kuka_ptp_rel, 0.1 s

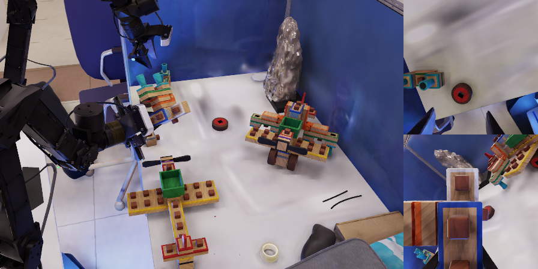R joints 45 97 33 60 32 48, 362 -56 161, 96 25 -10, 11 -70 -71, 31. L joints -14 109 110 -67 -6 19, 435 197 192, 36 -4 -93, -53 -83 -17, 49. Camera 161 -819 740, 31 71 -63, 92 -40 0

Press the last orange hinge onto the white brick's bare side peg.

R: GRIP(0.0)
L: PTP_REL {A1 0.71, A2 1.32, A3 1.18, A4 -0.70, A5 -0.11, A6 4.62}
L: GRIP(49.8)
